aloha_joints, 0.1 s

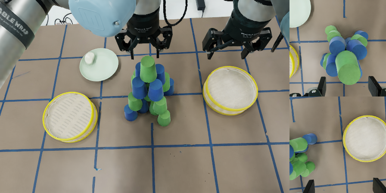R joints 92 -91 89 -92 -91 6, 503 -221 361, 6 -2 -100, -7 -100 2, 89. L joints -113 -108 -66 -97 90 -23, 517 9 367, 0 1 -100, 0 -100 -1, 68. Camera 188 -5 813, 40 4 -91, -2 -100 -5
[-1.971, -1.882, -1.151, -1.687, 1.576, -0.398, 0.76, 1.614, -1.581, 1.545, -1.606, -1.581, 0.102, 0.99]

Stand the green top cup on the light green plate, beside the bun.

[-1.983, -1.896, -1.136, -1.689, 1.576, -0.411, 0.77, 1.614, -1.581, 1.545, -1.606, -1.581, 0.102, 0.99]
